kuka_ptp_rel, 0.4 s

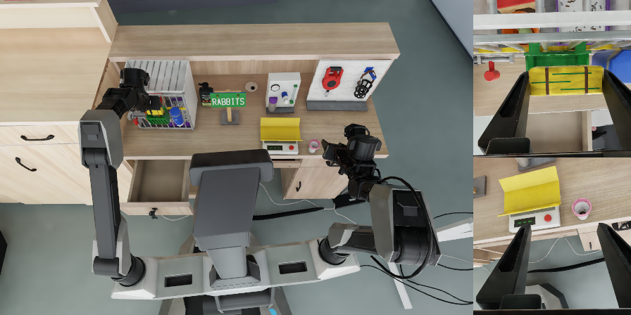R joints -9 70 -18 -27 8 12, 285 -351 269, 84 0 -54, -16 -96 -25, 55. L joints -9 134 -119 33 3 0, 547 250 219, 56 -7 -82, -13 -99 0, 58. Camera -109 -16 997, 46 -3 -89, -10 -100 -2

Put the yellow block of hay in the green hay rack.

R: GRIP(54.7)
L: PTP_REL {A1 0.33, A2 0.48, A3 -0.70, A4 -0.46, A5 -0.53, A6 0.03}
L: GRIP(16.7)
